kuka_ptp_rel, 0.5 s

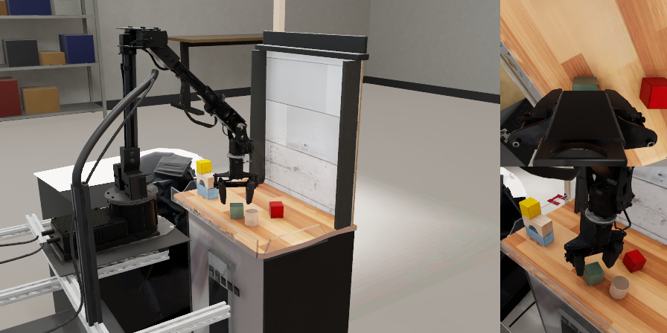R joints -3 4 43 2 46 -65, 233 -18 47, -2 0 -100, 87 -50 -2, 49. Camera -335 -896 445, 54 79 -30, 82 -57 0

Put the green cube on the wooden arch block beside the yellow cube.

PTP_REL {A1 -0.11, A2 2.64, A3 0.69, A4 0.29, A5 -3.71, A6 -0.83}
GRIP(49.1)
